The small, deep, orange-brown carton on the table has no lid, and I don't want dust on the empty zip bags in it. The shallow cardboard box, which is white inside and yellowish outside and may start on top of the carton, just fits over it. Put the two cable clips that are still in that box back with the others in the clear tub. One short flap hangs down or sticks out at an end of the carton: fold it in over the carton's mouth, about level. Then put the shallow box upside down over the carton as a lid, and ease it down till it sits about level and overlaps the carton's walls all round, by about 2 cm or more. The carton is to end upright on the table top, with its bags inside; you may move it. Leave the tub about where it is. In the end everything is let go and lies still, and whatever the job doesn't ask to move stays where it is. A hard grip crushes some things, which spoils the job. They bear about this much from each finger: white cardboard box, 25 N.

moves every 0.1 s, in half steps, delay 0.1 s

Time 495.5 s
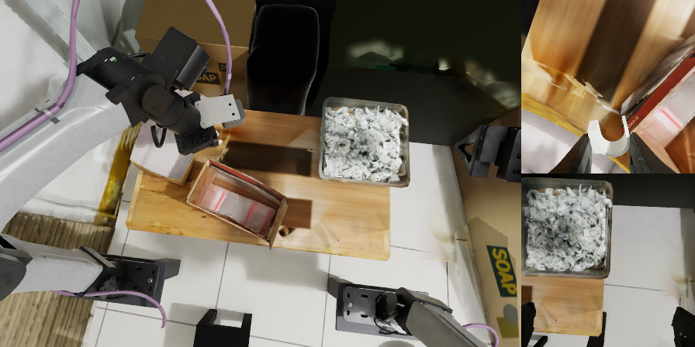C576 R592604282503588547599503488090 L482633298532594511531500405024

L567484518511484493500
L572484521511482493500
L585484522513482493500
L572486519513484493500
L572490519513484493500
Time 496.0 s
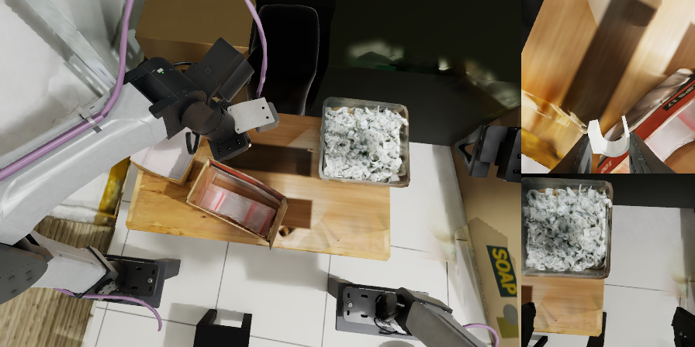C576 R592604282503588547599503488090 L497633295533593513535500407024

L575490522513482493500
L590492525514482491500
L575492522514484491500
L576494520514484491500
L579494523514482491500
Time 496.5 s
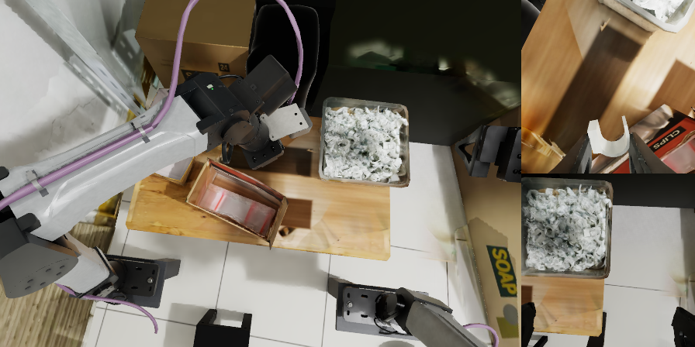C576 R592604282503588547599503488090 L511635293534593516541500409024

L594496524514482489500
L577496522514484491500
L574500520512484491500
L577502524514482491500
L590506527516482488500
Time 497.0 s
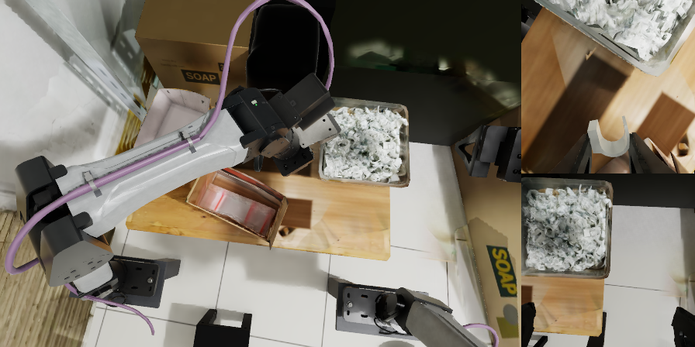C576 R592604282503588547599503488090 L525638293536591519547500412024

L575504522514486489500
L573510523512486489500
L576512526514484489500
L586516528516482488500
L573516525514484489500
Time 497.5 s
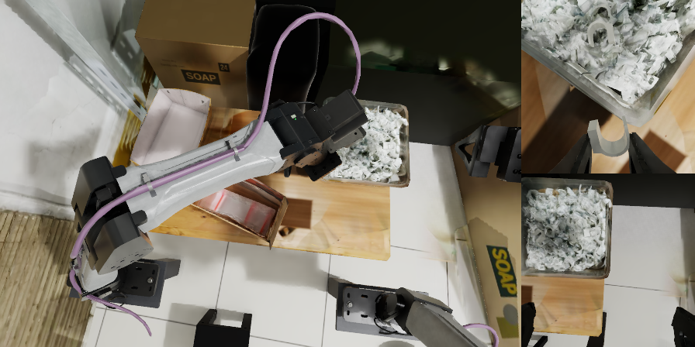C576 R592604282503588547599503488090 L540644293537590523552501414024

L559520524512486491500
L545516529512486491500
L540512534514488489500
L536510535514488489500
L534506531514490491500
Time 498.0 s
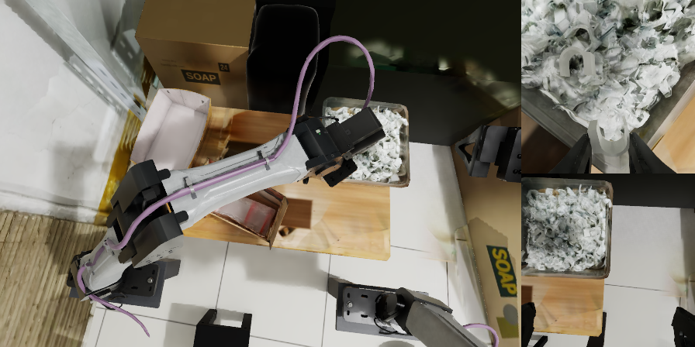C576 R592604282503588547599503488090 L547651292537589525556500417024

L533504528514492491500
L532502526512492491500
L530498526512492491500
L529498528512492491500
L529498528514492491500
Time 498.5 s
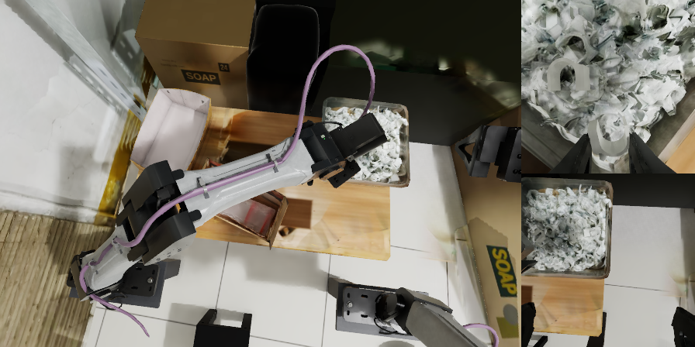C576 R592604282503588547599503488090 L550655293538589527557500418024

L524496525513494493500
L522492524513494493500
L520486524513496493500
L516484525513496493500
L516484525513496493500
